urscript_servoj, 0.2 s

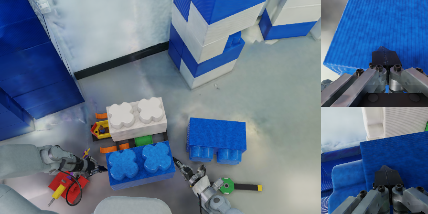R joints -78 35 -13 99 123 -3 -30, 360 -117 254, 72 67 -18, -18 -7 -98, 0. L joints 127 34 -35 -110 114 12 -19, 290 186 262, 2 -64 -77, 95 25 -18, 0. Camera 52 -42 1570, 40 0 -92, 4 -100 2
servoj([-1.3555, 0.6103, -0.2213, 1.7239, 2.1442, -0.0506, -0.5235]) # right
rq_move(255) # right
servoj([2.2184, 0.5961, -0.6176, -1.9261, 1.9910, 0.2088, -0.3371]) # left
rq_move(255) # left

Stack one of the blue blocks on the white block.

servoj([-1.3524, 0.5673, -0.1548, 1.8525, 2.1986, -0.0666, -0.4314]) # right
servoj([2.0380, 0.5906, -0.5857, -1.9489, 1.9253, 0.1590, -0.4471]) # left
